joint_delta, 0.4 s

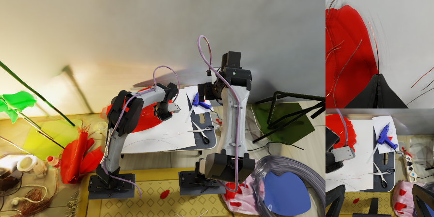R joints -13 73 90 -79 -7 -12, 270 -248 321, 47 3 -88, 3 -100 -1, 90. L joints -38 126 93 -58 0 26, 326 -40 41, -1 1 -100, -90 -44 0, 0. Camera -180 -35 902, 56 -1 -83, -4 -100 -2

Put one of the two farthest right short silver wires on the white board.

L498482508488501498499
